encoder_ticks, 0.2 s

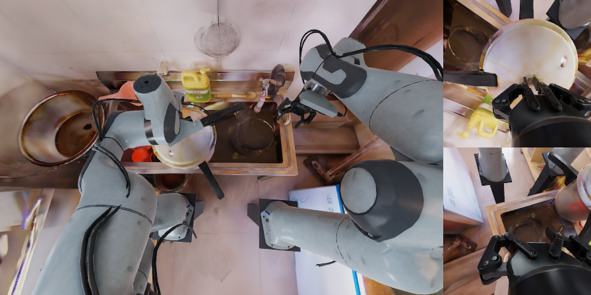R joints -5 2 -1 -123 14 97 2, 415 -243 235, -43 30 -85, 29 94 19, 87. L joints 17 -39 -25 -159 -18 122 -29, 334 228 241, 0 0 -100, -58 82 0, 23. Camera 83 20 911, 28 4 -96, 7 -100 -2
1994,2075,2034,646,2211,3156,2067,87,2243,1606,1768,240,1838,3439,1719,23

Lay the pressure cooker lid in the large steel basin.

1994,2075,2034,646,2211,3156,2067,88,2247,1606,1767,240,1837,3439,1721,0
